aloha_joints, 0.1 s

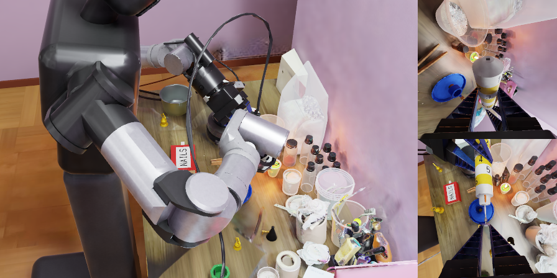R joints -51 -64 51 -117 97 -61 75, 329 -86 165, 6 54 -84, 95 -28 -11, 17. L joints -4 32 -20 -130 33 56 -8, 376 58 168, 61 -52 -60, 58 -22 78, 40. Camera 104 -983 1110, 11 73 -67, 99 -14 0
[-0.061, 0.561, -0.347, -2.271, 0.582, 0.978, -0.136, 0.39, -0.887, -1.114, 0.882, -2.035, 1.698, -1.064, 1.311, 0.16]

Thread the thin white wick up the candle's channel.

[-0.061, 0.561, -0.346, -2.271, 0.582, 0.978, -0.136, 0.00, -0.923, -1.057, 0.897, -2.009, 1.725, -1.086, 1.348, 0.00]
